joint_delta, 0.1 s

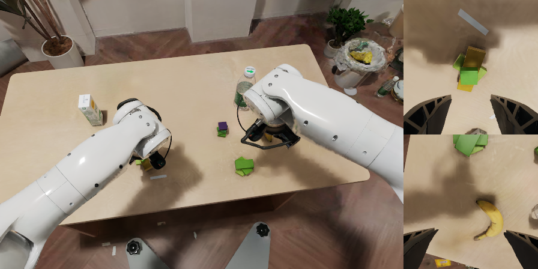R joints -12 -50 3 -84 -28 17 89, 505 -239 146, 16 -30 -94, 87 48 0, 79. L joints 27 -60 -15 -83 43 0 -86, 512 154 88, 27 22 -94, -63 78 0, 45. Camera 175 13 772, 47 -6 -88, -11 -99 1

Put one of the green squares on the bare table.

R501500499500501501500500 L501500501499502503501499
